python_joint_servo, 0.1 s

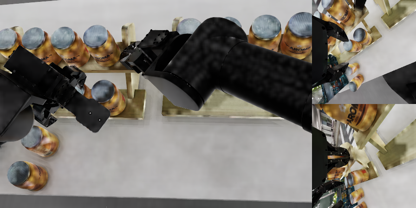R joints -67 -29 90 -79 113 -25 1, 554 22 153, 43 58 -69, -80 60 0, 0. L joints -46 33 -70 -102 -62 27 -97, 442 165 154, 17 27 -95, -83 55 0, 85. Camera 158 -192 853, 35 19 -92, 4 -98 -19
right.servo_j([-1.164, -0.508, 1.573, -1.384, 1.974, -0.433, 0.018])
right.gripper.move(0.000)
left.servo_j([-0.797, 0.585, -1.215, -1.777, -1.087, 0.472, -1.693])
left.gripper.move(0.085)

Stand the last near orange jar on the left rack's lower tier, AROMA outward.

right.servo_j([-1.163, -0.503, 1.583, -1.378, 1.972, -0.451, 0.015])
left.servo_j([-0.779, 0.624, -1.251, -1.837, -1.090, 0.671, -1.731])
